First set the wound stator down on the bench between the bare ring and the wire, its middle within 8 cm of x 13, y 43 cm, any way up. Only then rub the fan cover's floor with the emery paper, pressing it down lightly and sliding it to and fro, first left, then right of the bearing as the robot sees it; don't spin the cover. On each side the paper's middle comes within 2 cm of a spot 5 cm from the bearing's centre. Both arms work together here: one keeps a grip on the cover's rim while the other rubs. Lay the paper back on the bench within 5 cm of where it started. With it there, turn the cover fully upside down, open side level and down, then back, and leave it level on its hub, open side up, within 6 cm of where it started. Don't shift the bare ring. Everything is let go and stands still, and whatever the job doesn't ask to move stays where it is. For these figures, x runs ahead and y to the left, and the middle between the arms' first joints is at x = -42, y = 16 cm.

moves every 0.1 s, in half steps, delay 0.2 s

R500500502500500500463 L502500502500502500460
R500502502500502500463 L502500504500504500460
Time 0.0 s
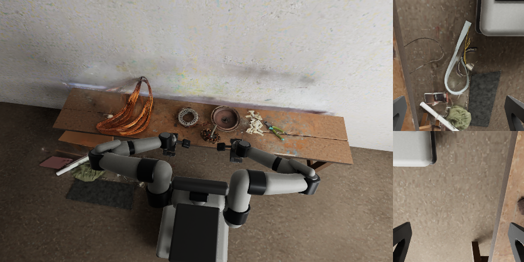C562 R559785358500600501511499599089e607698298 L469786368500600498489498401089e408698323

R505502509500506500477 L516496512502516502470
R508504515500508502500 L531492520504528501491
R514504531500516502500e494498519 L548486532506544501500e528480529
R519508538500524504500e491502525 L559482539508556503500e534476534
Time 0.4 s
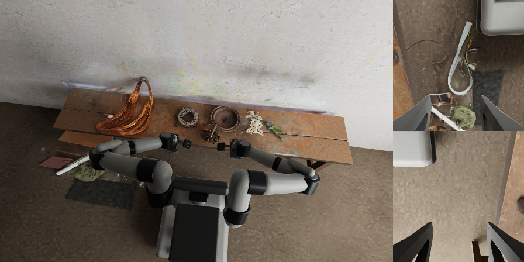C562 R560785359500600501513499599050e607698299 L471785369499600498481498402044e409698324

R525504555502530504500 L569472550513562504500
R528504565502534504500 L573472554512564503500
R530510565500536504500 L572480548508566503500
R525516557499536506500 L571480550510564503500
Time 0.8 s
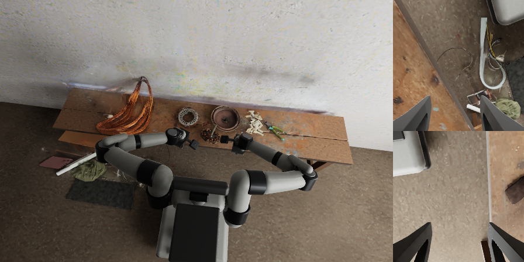C562 R565786368499600503530498595051e606700303 L484782376498600504444503417044e415696331

R525516559501536506500 L573482552512564503500
R525514559501536506500 L574486547511564505500
R520514552499532506500 L574488545509564505500
R518514548501528506500 L576488547508566503500
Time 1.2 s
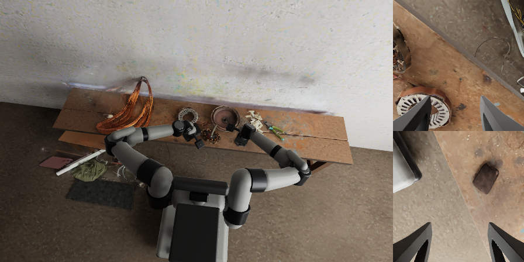C562 R572787382497600505554497584051e605706309 L499779385501599512412506452044e423698339

R513512539500524504500 L574492547510564503500
R510512529499520504500 L576496545510564503500
R502508518499514504500 L580496541508566501500
R504506514499510504500 L580496543508564501500
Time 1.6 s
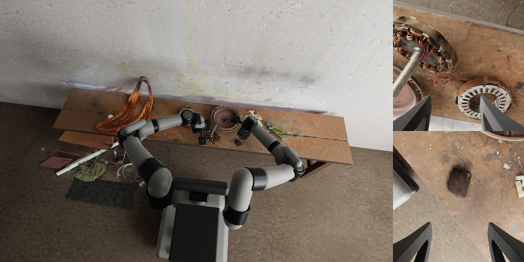C562 R576788391496600507568498573051e602712315 L513776395504598518400505498044e434701348

R501506506498506502500e495494509 L573502535506558501500
R498506502e495492507 L570504530504554501500
R497500504 L555504519502542502500
R497498504 L542502513502530500500
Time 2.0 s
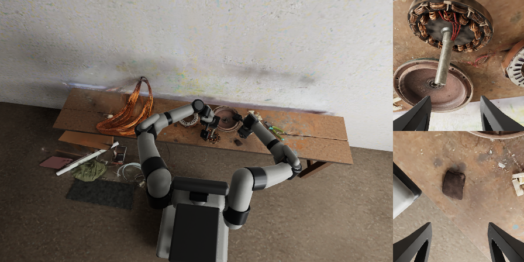C562 R578789393495600506573499568051e601713317 L528775404511597521409501541044e449705355

R498502502 L523504503500516500500
L506506501498506500500
L498506498
L498504500
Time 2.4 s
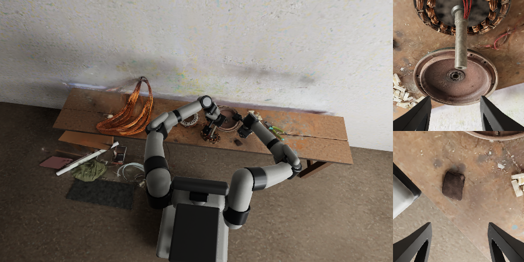C562 R578789393495600506573499568051e601713317 L535775407515597521418500557044e459707357

L496504500
L496504500
hold
hold
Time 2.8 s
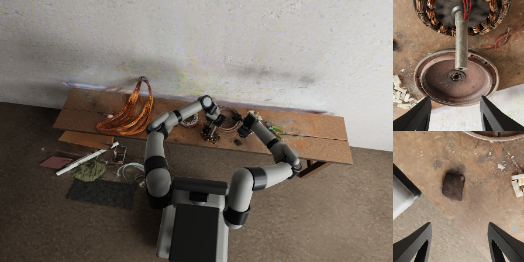C562 R577789394495600506573499568051e601713317 L535775407515597521418500558044e460708357

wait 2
L500504498
L500506498
L498522498
L496538497500502500500
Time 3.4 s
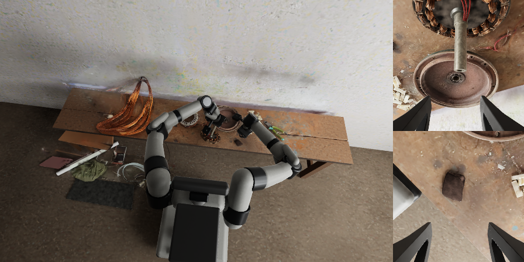C562 R577789394495600506573499568051e601713317 L535776407515597520418500558044e460708357

L493562493
L493576493500504500500
L497582492
L501578494
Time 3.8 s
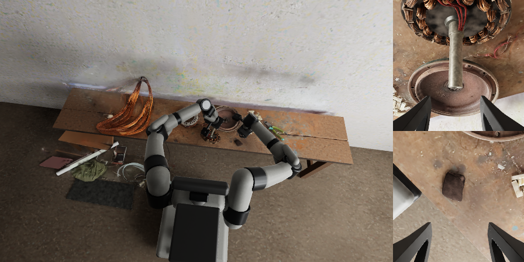C562 R577789394495600506573499568051e601713317 L533784407515597521419500559044e459713357

L506564501
L508552503
L510536503
L510524503
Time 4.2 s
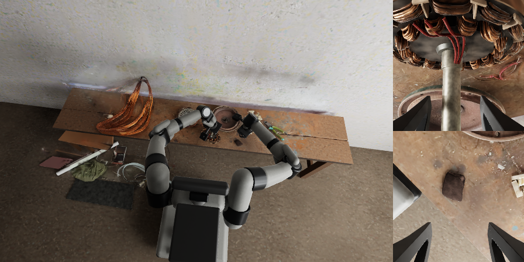C562 R577789394495600506573499568051e601713317 L533798407515597520420500560044e461721356

L508514501
L506508501
L504502501500500500460
L502502502500500500460
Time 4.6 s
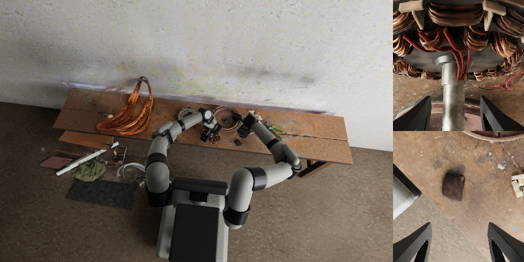C562 R577789394495600506573499568051e601713317 L534803408515597520420500560044e464723356

L502500500502500500472
L502498502502500500485
L502498502500500498485
L502498502500500498485
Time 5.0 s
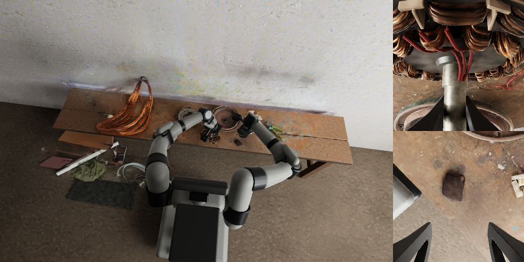C562 R577789394495600506573499568051e601713317 L534804408515597519420500560016e464723356

L502496500
L500496500
L498488500
L500480498
L499464494
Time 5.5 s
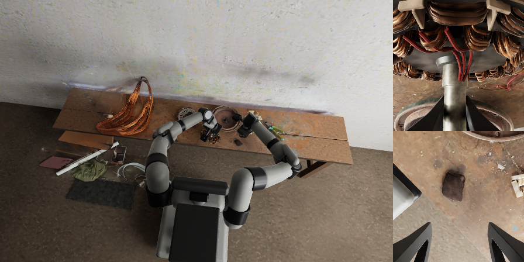C562 R577789394495600506573499568051e601713317 L534804408515597519420500560016e464723356

L499448494
L500428498
L505410505506502497490
L513412508507504495490
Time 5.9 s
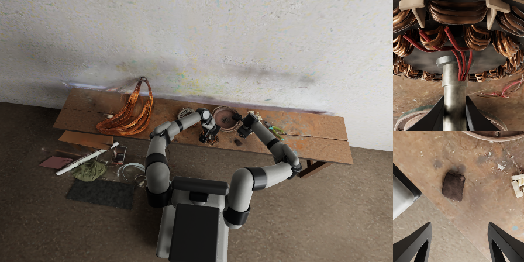C562 R577789394495600506573499568051e601713317 L530802405513598517419501558016e461722356

L515426506505504495490
L511448505
L509462507
L511466509506502497490
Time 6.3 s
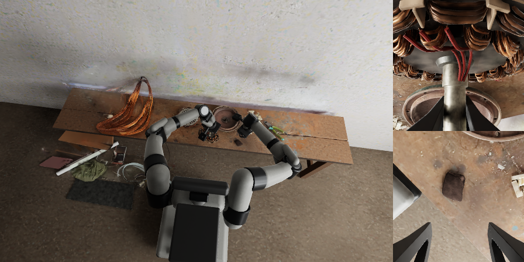C562 R577789394495600506573499568051e601713317 L530793404514597518419501559016e457717356

L515466508506502497490
L517466506504504498490
L517464508503504496490
L517464510503502496490
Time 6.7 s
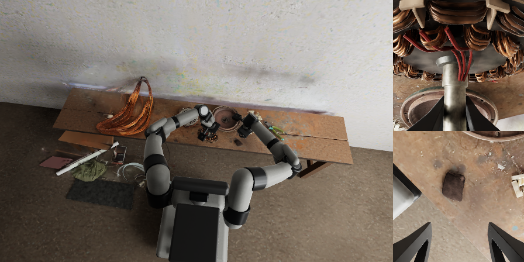C562 R577789394495600506573499568051e601713317 L529793404512598518419499558016e457716356

L517470508
L512482503
L506492499
hold
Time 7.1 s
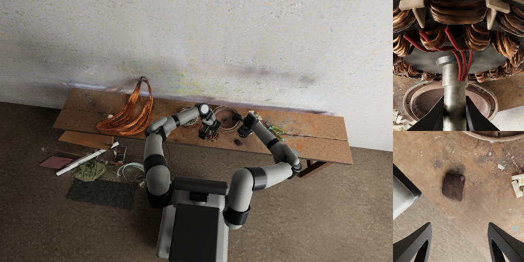C562 R577789394495600506573499568051e601713317 L531789405514597519419500559016e457714356

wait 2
L498498502
L494500503
L477500509500494500490
L459500513500490500490
L430500525502482500490
L404502538502476502490
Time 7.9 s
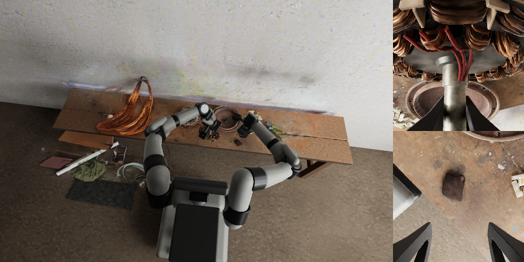C562 R577789394495600506573499568051e601713317 L530788405515597519419501559016e455714356

L382504541500472504490
L374506542500470504490
Re498486502 L376502541502470502490
Re498484502 L378500541502470500490
